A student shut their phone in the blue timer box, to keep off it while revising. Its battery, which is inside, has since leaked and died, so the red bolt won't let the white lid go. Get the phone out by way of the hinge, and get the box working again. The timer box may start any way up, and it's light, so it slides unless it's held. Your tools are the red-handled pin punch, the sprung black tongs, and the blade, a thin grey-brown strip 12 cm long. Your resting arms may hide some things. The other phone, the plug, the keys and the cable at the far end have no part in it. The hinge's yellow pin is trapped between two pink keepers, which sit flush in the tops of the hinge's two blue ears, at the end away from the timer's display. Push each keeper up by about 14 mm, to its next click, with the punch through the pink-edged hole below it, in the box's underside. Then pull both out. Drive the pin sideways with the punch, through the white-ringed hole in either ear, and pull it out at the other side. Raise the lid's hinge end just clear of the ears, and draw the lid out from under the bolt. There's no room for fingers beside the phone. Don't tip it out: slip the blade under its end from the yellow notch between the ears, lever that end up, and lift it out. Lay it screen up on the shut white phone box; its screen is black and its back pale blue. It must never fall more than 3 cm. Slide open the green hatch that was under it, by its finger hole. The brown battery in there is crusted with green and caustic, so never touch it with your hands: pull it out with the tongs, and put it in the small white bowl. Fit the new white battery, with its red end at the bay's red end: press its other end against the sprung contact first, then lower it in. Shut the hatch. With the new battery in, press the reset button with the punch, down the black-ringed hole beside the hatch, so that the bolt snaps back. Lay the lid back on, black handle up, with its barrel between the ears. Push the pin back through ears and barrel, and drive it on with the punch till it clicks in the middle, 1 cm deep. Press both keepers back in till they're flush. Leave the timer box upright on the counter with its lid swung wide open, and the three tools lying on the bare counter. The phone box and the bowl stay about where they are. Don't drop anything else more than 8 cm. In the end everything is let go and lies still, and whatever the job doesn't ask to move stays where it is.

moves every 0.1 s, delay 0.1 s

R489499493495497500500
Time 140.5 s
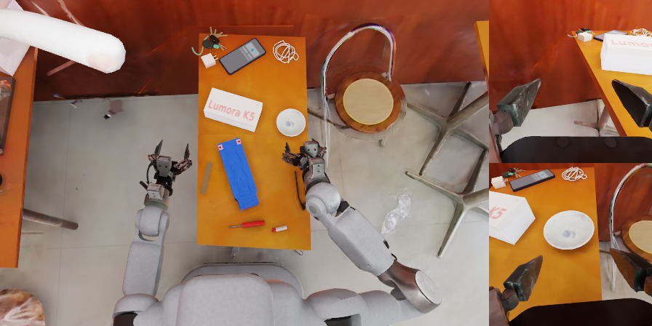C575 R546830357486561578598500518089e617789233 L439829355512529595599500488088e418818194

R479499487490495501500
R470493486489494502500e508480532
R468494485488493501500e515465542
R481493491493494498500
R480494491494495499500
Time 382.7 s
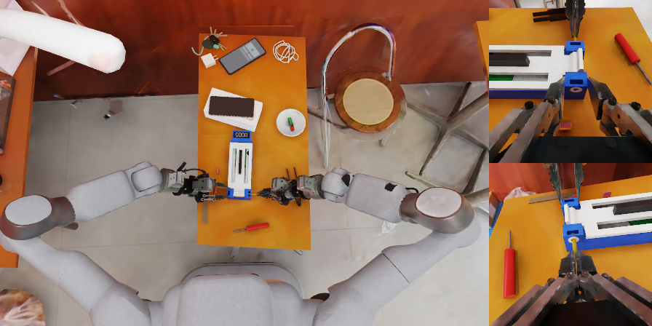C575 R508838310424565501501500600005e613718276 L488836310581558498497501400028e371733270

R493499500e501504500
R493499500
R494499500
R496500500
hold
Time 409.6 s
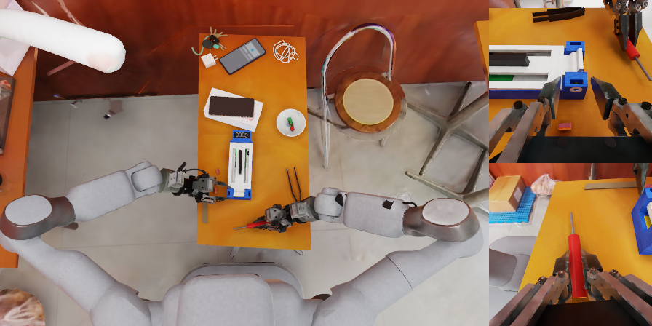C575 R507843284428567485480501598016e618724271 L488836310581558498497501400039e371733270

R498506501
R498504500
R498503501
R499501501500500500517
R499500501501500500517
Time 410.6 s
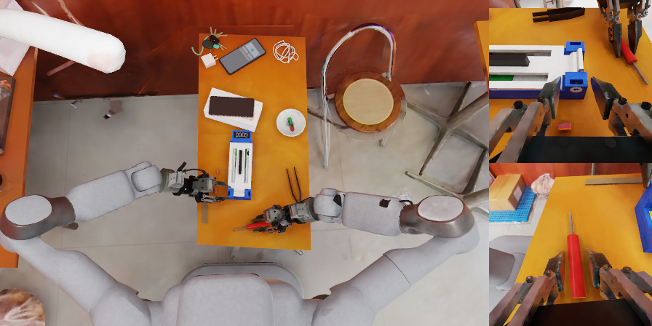C575 R506846284428567485480500598031e618726272 L488836310581558498497501400039e371732270

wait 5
R502491500 L495494503500500502500
R504482501 L489487505500500503500
R513477505500505500512 L486487514501499509496
R522476506500508500512 L484493521500498515500
R528477507501508500524 L487495523501499516491
R529479509501508501518 L487499525501499516492
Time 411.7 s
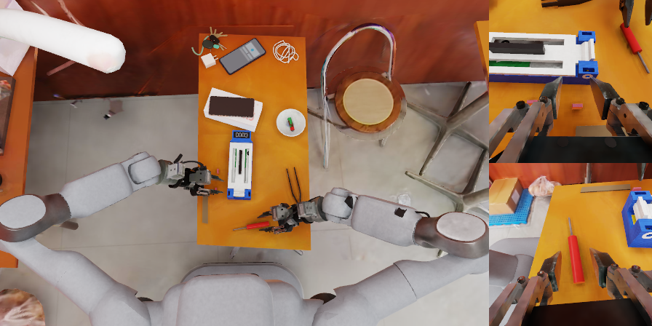C575 R513837286427568489485501599043e624723260 L481833316570571499499499400035e372726270

R520486508501506501512 L492499517501499510495
R518490508501505501505e514516459 L494500514501500508495e507496507
R519489505500505500500e513522454 L493503513500499509500e508497508
R517489508501506501500 L496500514501499508500
R513490507501504501500 L496500511500500506500
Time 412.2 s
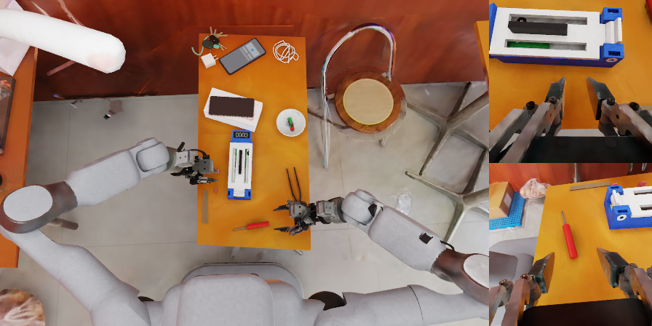C575 R525830289426568496495500600059e633730236 L476834325554584501501500400026e378721275

R510493505501504501500 L497500509500500505500
R505496505 L497502509501499505500
R500498502 L498503507501499504500
R500499500 L498504506500500503500
L498504507500500503500
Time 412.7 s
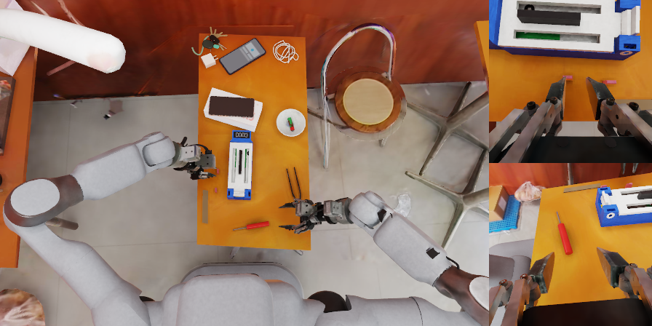C575 R527828290426567499499500600059e635736227 L475835329547588501502501400026e382718279

Re500498503 L498504507500500504500
Re500497503 L498505505500500504500
Re500497504 L499503503
Re500497504 L499501501
Re500497504
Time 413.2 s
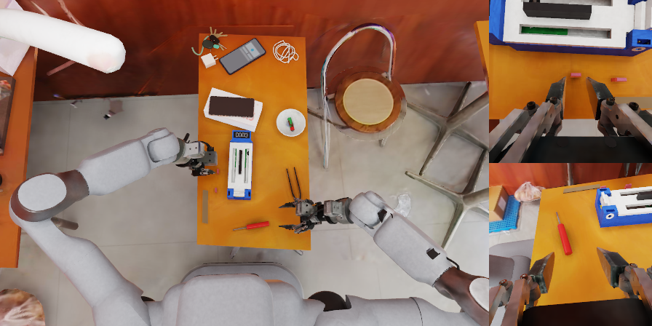C575 R527828290426567500499499600059e635736226 L474836331543590502502501400026e385718281

Re500497504
Re500497504
Re500497504
Re500497504
Re500497504
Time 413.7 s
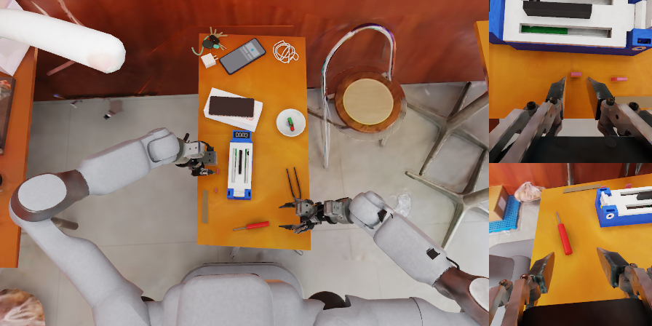C575 R527828290426567500499499600059e635736226 L474836331543590502502501400026e385718281

Re500497504
Re500497504
Re500497504
Re500497504
Re500497504
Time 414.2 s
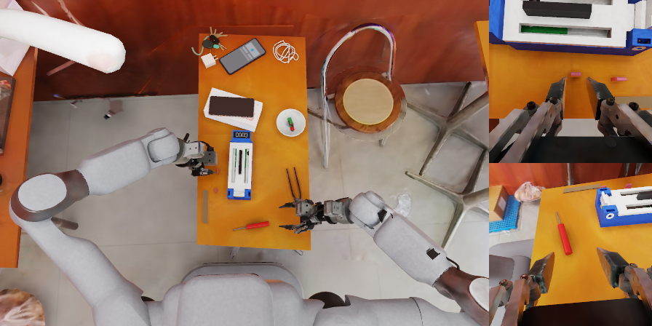C575 R527828290426567500499499600059e635736226 L474836331543590502502501400026e385718281

Re500497504
Re500497504
Re500497504
Re500497504
L501504500500502500500
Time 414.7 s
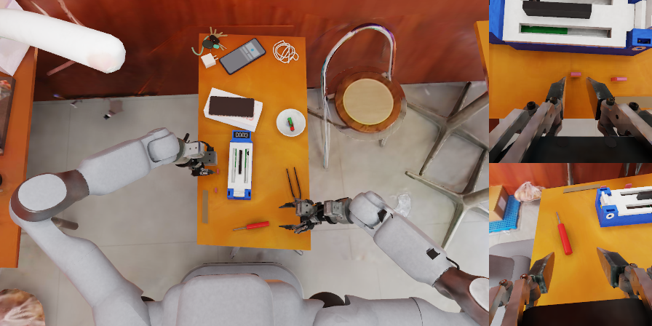C575 R527828290426567500499499600059e635736226 L474836331543590501502501400026e385718281

L501508499500504500500
L502511499
L503510500
L504508501
L504507501
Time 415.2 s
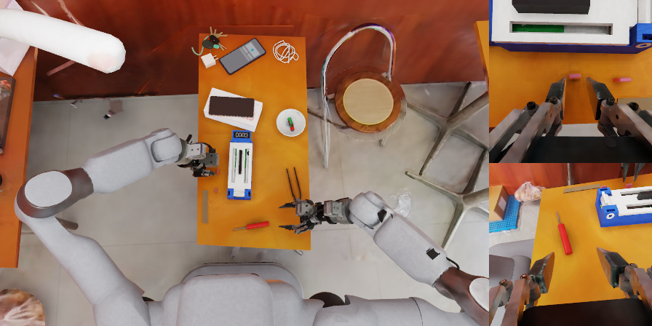C575 R527828290426567499499500600059e635737226 L475841331543590500499500400026e387720283

L504507501
L504507500
L503505501
L502502501
L502501501
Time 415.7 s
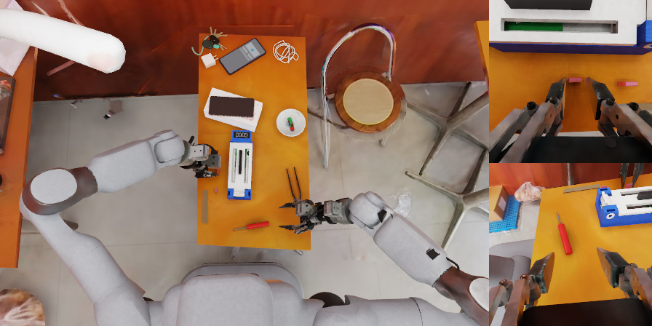C575 R527828290426567499499500600059e635737226 L476843330543590500499500400026e388721285

L502501501500500500473
L502500501500500500473
L501499501500500500483
L501499501500500500485
L501499501500500500485
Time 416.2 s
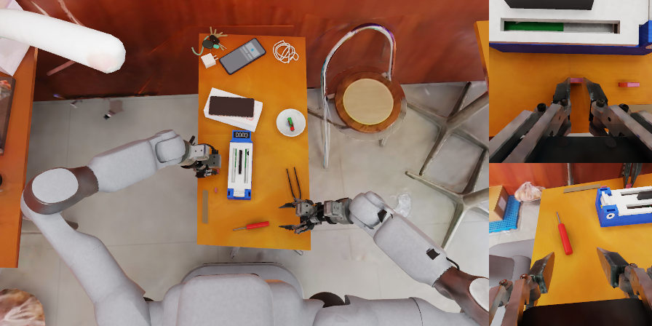C575 R527828290426567499499499600059e635737226 L476844331542591499499500400015e388721285

L501499501500500500485
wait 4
L501487500500500497490
L502475499500500495490
L505470498501500492490
L509472494501501490490
L515478486500501489490
L521481482499500488490
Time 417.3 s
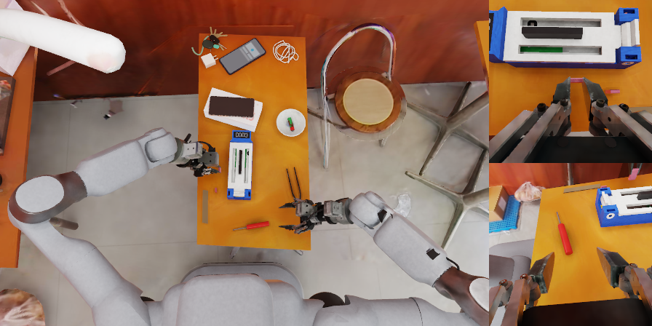C575 R527828290426567499499499600059e635737226 L480831328555584499498501400015e382721279

L526489477499500487490e484518488
L527496476500500487490e485524490
L522499478499501489490
L520499480499501490490
L519500484500500490490
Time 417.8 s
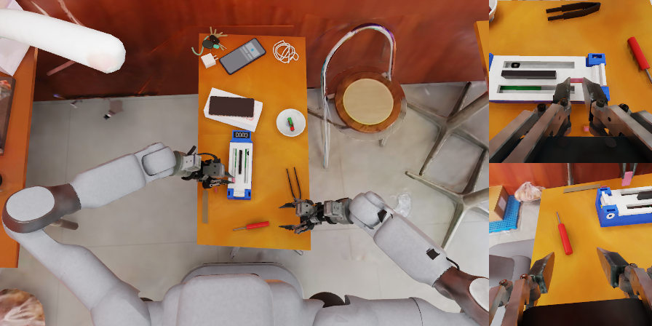C575 R527828290426567499499499600059e635737226 L493828319571570499498501400015e376728275

L517502482499500491490
L514502486499500493490
L509501491500500496490
L507502494500500497490
L506503494500500497490
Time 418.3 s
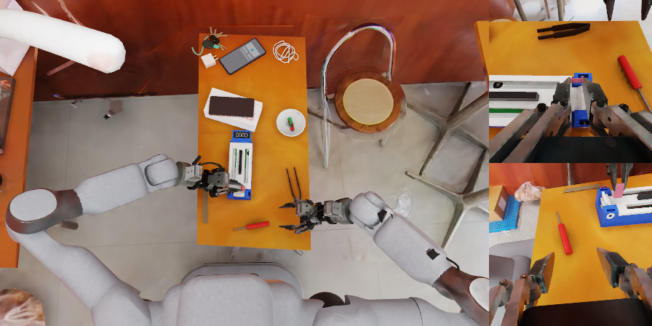C575 R527828290426567499499499600059e635737226 L499828313579562498498501400015e375733274

L505504494500500497490
L505503495
L505504495500500498490
L506503494500500497490e499510499
L505503494e498510498
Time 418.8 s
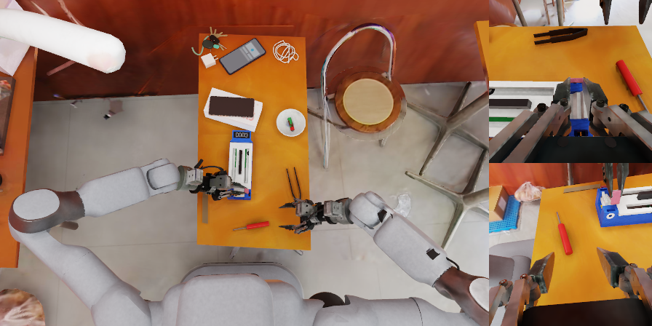C575 R527828290426567499499499600059e635737226 L502830310581558498497501400015e375736274

L503501497
hold
hold
hold
L500502500
L499504500
